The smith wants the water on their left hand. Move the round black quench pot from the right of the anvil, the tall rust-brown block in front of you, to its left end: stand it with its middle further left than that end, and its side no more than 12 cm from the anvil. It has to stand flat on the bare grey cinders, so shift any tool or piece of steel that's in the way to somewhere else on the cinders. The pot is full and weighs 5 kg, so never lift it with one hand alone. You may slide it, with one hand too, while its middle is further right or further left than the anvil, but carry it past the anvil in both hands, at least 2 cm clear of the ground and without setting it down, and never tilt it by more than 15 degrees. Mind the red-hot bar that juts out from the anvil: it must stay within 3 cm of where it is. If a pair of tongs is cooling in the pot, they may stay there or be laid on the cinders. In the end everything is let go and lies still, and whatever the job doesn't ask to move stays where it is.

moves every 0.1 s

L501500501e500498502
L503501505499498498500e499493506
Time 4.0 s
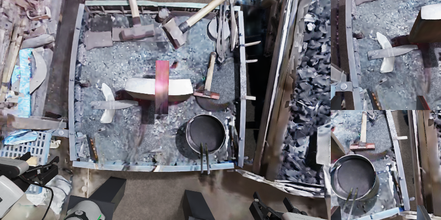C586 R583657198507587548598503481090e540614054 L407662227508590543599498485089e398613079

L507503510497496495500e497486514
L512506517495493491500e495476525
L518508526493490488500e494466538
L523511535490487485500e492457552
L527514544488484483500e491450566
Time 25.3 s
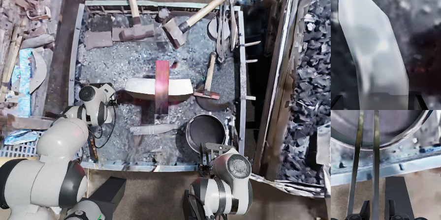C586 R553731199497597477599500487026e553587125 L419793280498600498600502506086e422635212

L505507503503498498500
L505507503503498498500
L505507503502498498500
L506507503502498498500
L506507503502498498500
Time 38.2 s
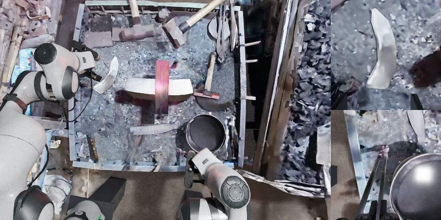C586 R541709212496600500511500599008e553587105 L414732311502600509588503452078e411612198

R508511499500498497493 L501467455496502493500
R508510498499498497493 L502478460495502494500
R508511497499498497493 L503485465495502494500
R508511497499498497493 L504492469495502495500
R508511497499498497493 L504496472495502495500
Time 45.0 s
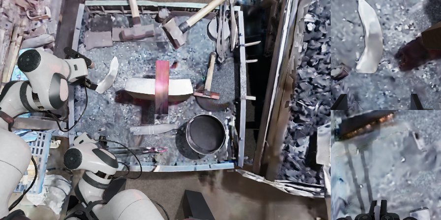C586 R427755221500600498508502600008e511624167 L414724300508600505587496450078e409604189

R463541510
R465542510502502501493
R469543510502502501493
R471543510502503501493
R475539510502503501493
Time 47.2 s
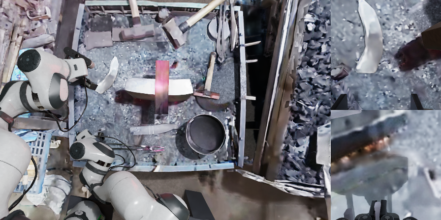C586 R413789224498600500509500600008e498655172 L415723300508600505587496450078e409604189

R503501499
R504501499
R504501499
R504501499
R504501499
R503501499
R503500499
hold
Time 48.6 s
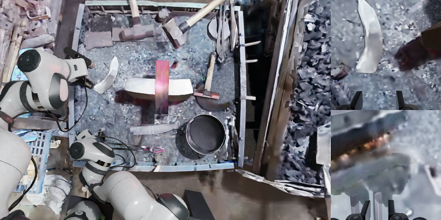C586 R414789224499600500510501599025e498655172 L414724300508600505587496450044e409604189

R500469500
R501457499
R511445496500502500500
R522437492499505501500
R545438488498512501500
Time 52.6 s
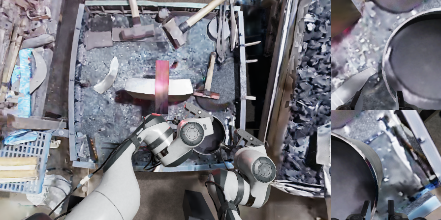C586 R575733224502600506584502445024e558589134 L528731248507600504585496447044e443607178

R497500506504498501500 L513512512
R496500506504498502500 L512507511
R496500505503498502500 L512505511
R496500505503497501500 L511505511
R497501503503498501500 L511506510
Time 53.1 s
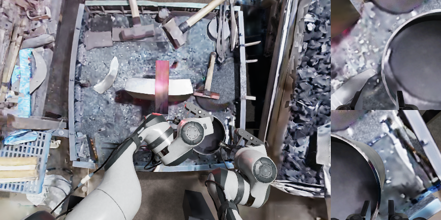C586 R575733225501600508584504446024e558589135 L529732249507600504585496447044e444608179

R498501502 L511506510
R499502499 L510507509
R500501499 L507506507
R500501499 L504504504
L501501502
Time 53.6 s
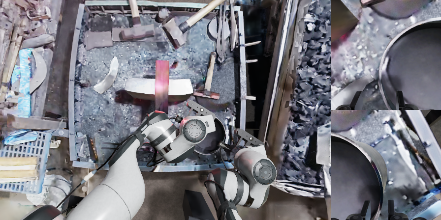C586 R574733225500600510585505447024e558589135 L531734251508600505585496447044e446610181

hold
L499497499
L498497499
L498498498
L497498498
L497498498
L497498498
L497498498
L498498498
L498498498
L498498498
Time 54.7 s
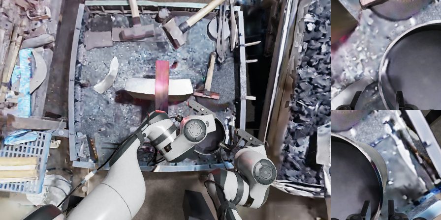C586 R574733225500600510585505447024e558589135 L532734252508600505585496447044e446610181

L497499498
L497500498
L497501498
L498501498
hold
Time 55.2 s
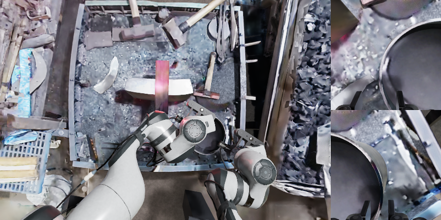C586 R574733225500600510585505447024e558589135 L531734251508600505585496447044e446610181

hold
hold
hold
R500506501500500500521 L501506501
R500512501500500500521 L501512501
R500523502499500500519 L503523502
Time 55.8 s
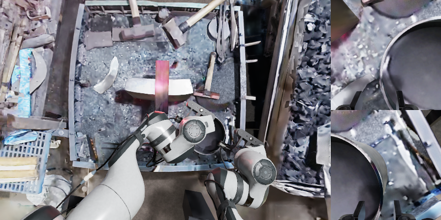C586 R574735225500599510585505447042e557589136 L530734251507600505585496447044e446610181

R500533503499500499507 L505533504
R499539504 L508542506
R499542505 L510547507
R500539506 L511546507
R501535508 L511542508
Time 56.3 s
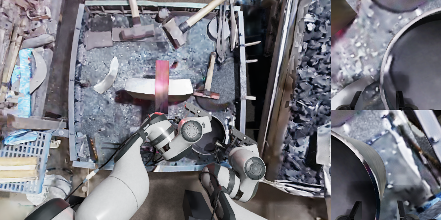C586 R574748225501600510585504447045e557594148 L530746250507600504585497447044e449615184

R502527509 L512534510
R502522509 L513528511
R503515509 L513522511
R502511508 L513518511
R502506507 L512513510
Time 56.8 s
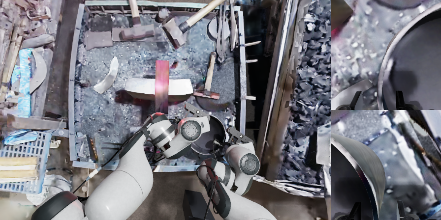C586 R574755226501600509585504447045e556598156 L530754250507600504585496447044e451619186

R501502506 L511510510
R501500506 L511509509
R501500505 L510508509
R501500505 L510509509
R501500505 L509509508
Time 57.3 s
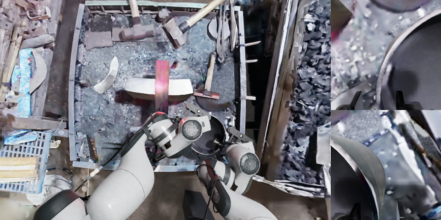C586 R574756226501600509585504447045e557598156 L532754251507600505585496447044e452620187

R501500504 L507507506
R500501503 L504505503
L501501501
L500498500
L499496499
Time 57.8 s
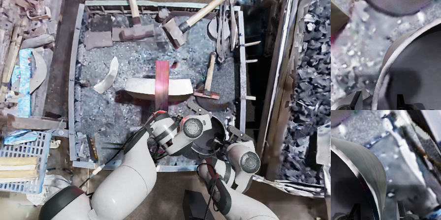C586 R574756227501600510585504447045e557599157 L533757253508600505585496447044e453623188

L498496499
L497497498
L497497498
L497497498
L497497498
L497497498
L497498498
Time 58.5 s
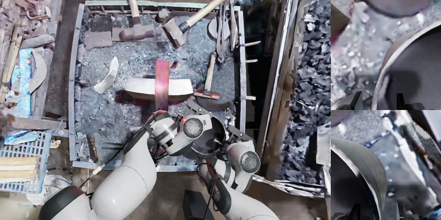C586 R574756227501600509585504447045e557599157 L534756253508600505585496447044e453623188

L497498497
L497499497
L497500497
L497500497
L498500498
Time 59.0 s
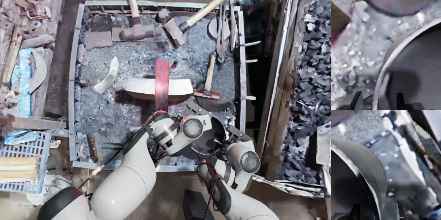C586 R574756227501600509585504447045e557599157 L533756253508600505585496447044e453622188

hold
hold
hold
hold
R500498499500500500460 L500500500500500500460
R500498499500500500460 L500500500500500500460
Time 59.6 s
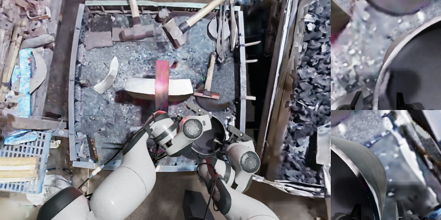C586 R574756227501600509585504447036e557599157 L533756252508600505585496447036e453622187

R500498499500500500460 L500500500500500500460
R500498499500500500473 L500500500500500500473
R500498500500500500488 L500500500500500500489
R502497499500500500494 L500500501500501500491
R502497499500500500494 L500500501500501500491
R502497499500500500494 L500500501500501500491
R502497498
R502497498
R502497499
R502497499
R502497498
R502497498
R502495500501500500494 L501497502
R502492502 L502494503
R502489503502500500494 L503491504500501499491
R503487505 L504487505
R503487505 L504487504
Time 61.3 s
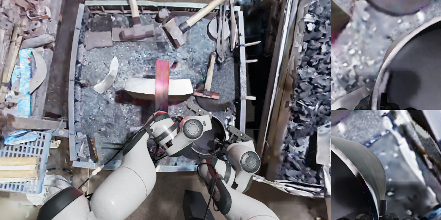C586 R574756227501600508585504447006e557599157 L533756252508600505585496447009e453622187

R503487505 L504488505
R503487506503500500494 L504488505
R503487506503500500494 L504488505
R503487506503500500494 L504487505
R503487506503500500494 L504488505
R503487506503500500494 L504488505
R503487506503500500494 L504488505
R504487507504501500494 L504488505
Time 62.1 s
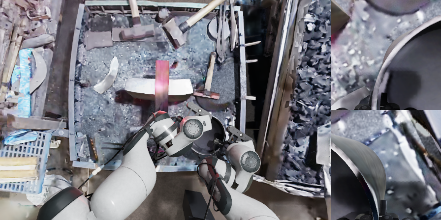C586 R574756226500600508585504448006e557599157 L533756252508600505584496446009e453622187

R504487507504501500494 L504488505
R504487508504501499494 L504488505
R502487509504501499494 L507487505
R500486511504501499494 L510487506
R499486511504501499494 L510487506
R499486511504501499494 L510487506
R500486512504501499494 L510487506
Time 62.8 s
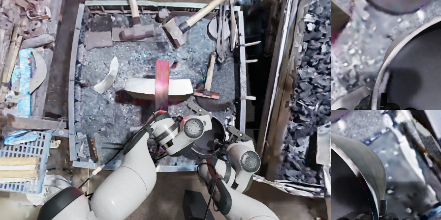C586 R574756226500600508585504448006e557598157 L533756252507600505584497446008e453622187

R500486512504501499494 L510487506501499497491
R500486512504501499494 L510487505501499497491
R500486512504501499494 L509487505501499497492
R500486512504501499494 L509487504501499497492
R500486512504501499494 L508488504501499497492
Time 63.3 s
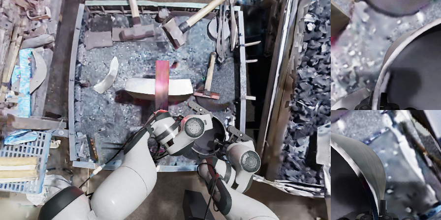C586 R574756226500600507585504448006e557598157 L534755253507600505584497446008e453623188

R499487512504501499494 L507488503
R499487512504500499494 L507489502
R499488512504500499494 L506489502
R499488511504500499494 L506490501
R498489511504499499494 L505491500
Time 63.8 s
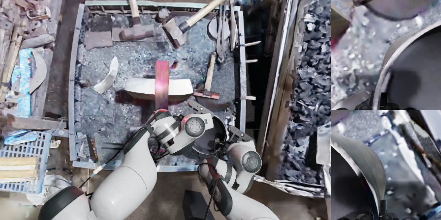C586 R575755227500600508584504447006e557598156 L535754254508600506584496446008e453623188

R497491510503499500494 L503493498
R496492509503499500494 L502494497
R496493509503499500494 L502496496
R496494507 L502497495
R496496506 L502499494
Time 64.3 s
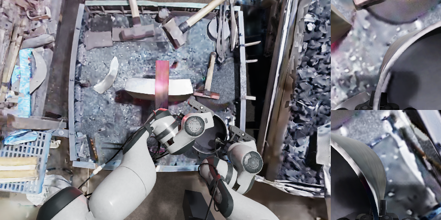C586 R575753228500600510584505446006e557597155 L535752255509599506585496447008e453622188

R496497505 L502500493
R496498505 L502501493
R496498506 L502501494
R496498508 L502501496
R497497509 L502500497
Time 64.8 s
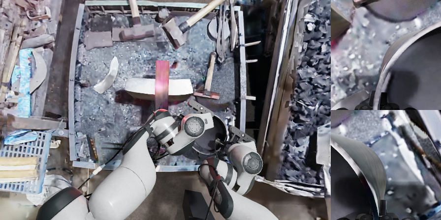C586 R575754227500600509584505446006e557597154 L535753254509599506585495447008e453622187

R497497509 L502500498
R497497509 L502500498
R496494509 L502496498
R495491509 L502493498501501500492
R492487509501500499494 L502487499
R490483508 L502483500501502501492
R487479507499501500494 L500478500502502501492
R483477505 L498474499502503502492
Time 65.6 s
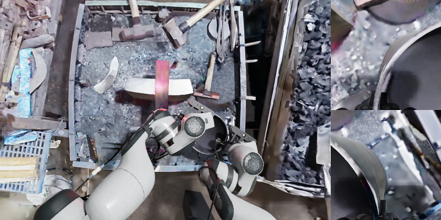C586 R574750227501600509584504446006e557595151 L534749255509599506585496447008e451620186

R479475504 L495472498502502501492
R477474503 L492471496502502501492
R475473503 L489470494
R473473503499498500495 L486469492501500501492
R470472503499496500495 L483469491
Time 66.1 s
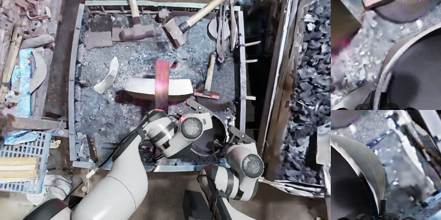C586 R569741226501600508583504445006e556591142 L530740255508599507585497447008e447613183

R468472504500496500495 L482468489501498500492
R465472505500494500495 L479467488501497499492
R463472505501494500495 L476466486501496499492
R459472505501492499495 L473466485501495499492
R456472505501491499495 L470465484502494499492
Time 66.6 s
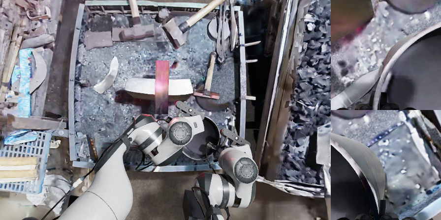C586 R559732224500600507586503449006e555588133 L519731250507600507587497451008e440604176

R464478507501493499495 L480471487502495498492
R462479508501492500495 L479472487502494498492
R460480509502492500495 L478473487502493498492
R467484511502493499495 L486477490503494497492
R463483511502492499495 L483476490503493497492
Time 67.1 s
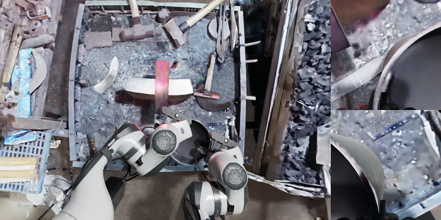C586 R549727221500600507590503456006e555587125 L506726244506600507590498457008e432596168

R458482511502492499495 L479474489503492497492
R464484513502493500495 L486476492503494497492
R459484512502493500495 L482475492503493497492
R454485511502492500495 L479474491503493497492
R461487512502494500495 L487476494503494497492
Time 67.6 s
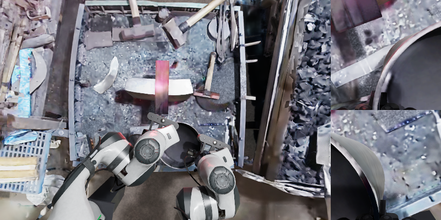C586 R539724219500600507593503464006e554587122 L495723239505600507593497464008e425592161

R456488513502494500495 L483476496504494497492
R451488514502494501495 L479475497504494497492
R459490515502495501495 L489477500504495496492
R454491518501495501495 L484477503504494496492
R449492521501494501495 L480477506504494496492
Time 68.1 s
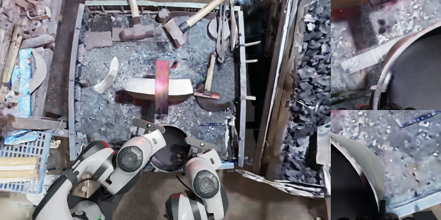C586 R529723217500600507595503470006e553586121 L483722234505600507595498469008e418589154

R455492522501495501495 L487477509504495496492
R448494524501495501495 L482477512504495497492
R443496526500494501495 L478478514504495497492
R449497526500495501494 L485480515504496497492
R444499527499494502494 L480480515504495497492
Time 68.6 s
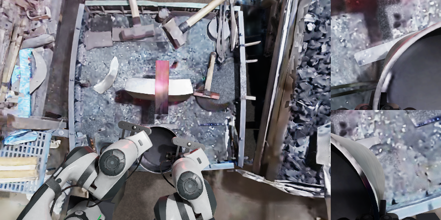C586 R518721218499600509597503475006e551587122 L471721232504600507597498476008e413587148

R440500527499494502495 L478480516505495497492
R447500526499495502495 L485480516505496496492
R442501527499495502495 L481480518505496497492
R439501529499495502495 L478479521505496497492
R446501528499496502495 L485479521505497497492
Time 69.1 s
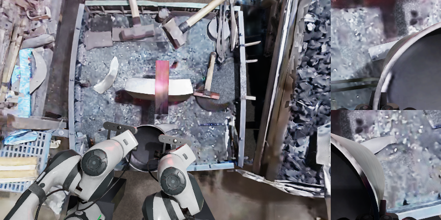C586 R506722221499600508598503481006e547588128 L459721232504600507598497482008e409586144

R443502532499495502495 L482478526506496497492
R440503536499495502495 L479478529506496497492
R447503534499495501494 L486478529506497498492
R444505538499495501494 L483478534506498498492
R442506540499495501494 L480478537506498499492
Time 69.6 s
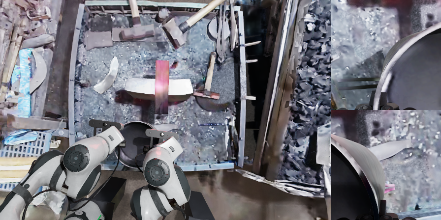C586 R495721226498600508599503486006e543590135 L448721235505600507599496489008e406586142

R448507537499496501494 L486478535506499499492
R445509539499496502494 L483479538506499499492
R443511541499496502494 L480479541506499500492
R449511537499497501494 L486479539506500500492
R447514540498497501494 L482481542506500501492
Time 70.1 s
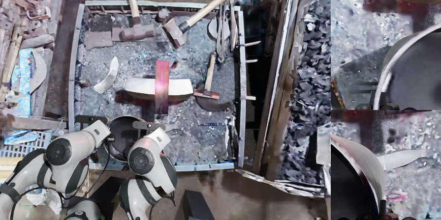C586 R485721234498600508600503492006e539593142 L437721240505600508600495494008e405586143

R444517541498497501494 L479483544506500501492
R450519538498498501494 L485484542505501501492
R447524539 L482488545505501502492
R446528540498499501495 L479491546504501502492
R452529536 L485491543504501502492
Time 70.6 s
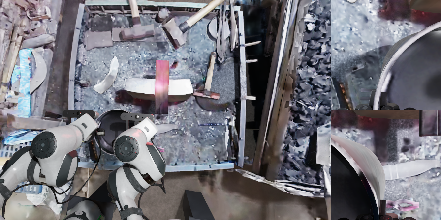C586 R474722242498600508600503496006e534598150 L426722246505599509600495497008e404587146

R450533537498499501495 L482494544504501502492
R449537537497499501494 L480497545504501502492
R457534532 L487495540503501502492
R455537532 L485497540503501501492
R454540532498500501494 L484498541503501501492
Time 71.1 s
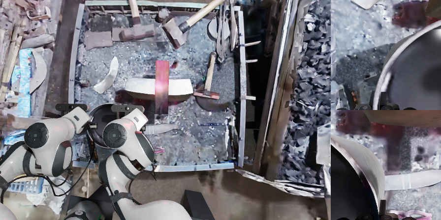C586 R465727249497600507600503498006e528605159 L417726252504599510600496499008e406588154

R453542532498500501494 L481500541503501501492
R451545532498500501494 L479502541503501501492
R452547531 L479503540503501501492
R454548529497500500494 L481504539503501501492
R458548527 L484504536503501501492
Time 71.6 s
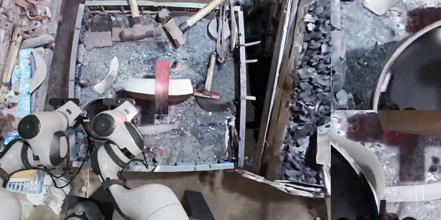C586 R455733257497600507600503501006e522614166 L407733258503599510600496502008e408590163

R462548524 L488503534503502501492
R470543519 L496498530502502501492
R473542516 L499497527502503501492
R476541513 L501496525502503501492
R477539512 L502495523502503501492
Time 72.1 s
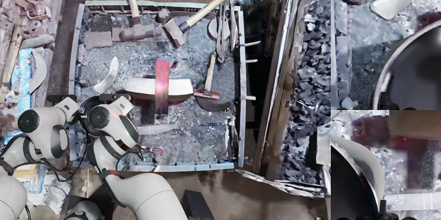C586 R451738261497600506600502501006e519621171 L402737262502599510600497503008e409592170

R478539510498501501494 L502494522502503501492
R479539509 L503494521502502500492
R479540509 L503495520502502500492
R481539508 L504494519
R481539508 L504494519
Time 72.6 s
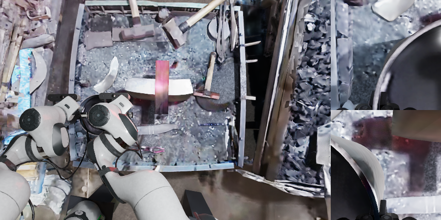C586 R450740262497600506600502502006e518624172 L401740263502599510600498503008e410594173

R481539508 L504494519502502500492
R483538507 L506493519502502500492
R483537507 L506491518502502500492
R485535506 L507490518502502500492
R486534505 L507489517502503500492
